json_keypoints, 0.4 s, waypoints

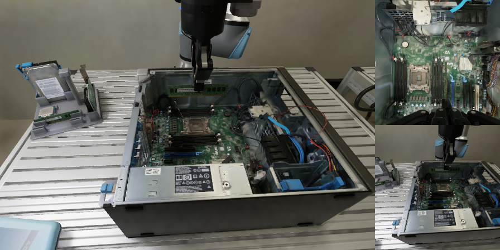R 412 -33 230, 1 -1 -100, 100 -1 1, 2. Camera 761 -85 469, -69 6 -72, 7 100 1
{"arm": {"points": [410.7, -32.1, 350.0, 400.5, -32.7, 229.9, 422.8, -32.9, 230.1]}}

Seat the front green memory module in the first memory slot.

{"arm": {"points": [417.3, -35.0, 225.4, 408.3, -35.5, 105.3, 428.3, -35.7, 105.4]}}
